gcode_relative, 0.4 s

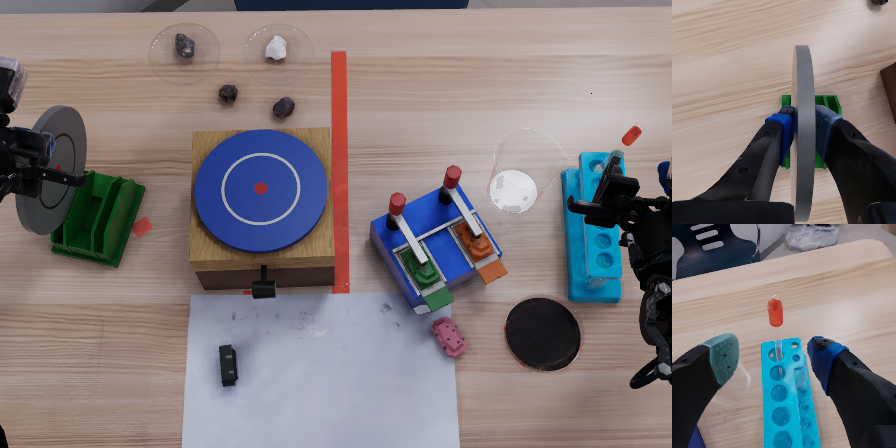R 379 -298 165, 91 -9 -41, -15 -98 -13, 45. L 412 304 162, 63 -16 -76, -25 -97 -1, 9. Camera 29 10 901, 36 0 -93, -1 -100 0

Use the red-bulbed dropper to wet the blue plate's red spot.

T1 G91 G1 X0.0 Y0.0 Z0.0 A0.0 B0.0 C0.0 S44.6
T2 G91 G1 X-1.5 Y0.6 Z-8.2 A-0.2 B0.6 C0.3 S0.0
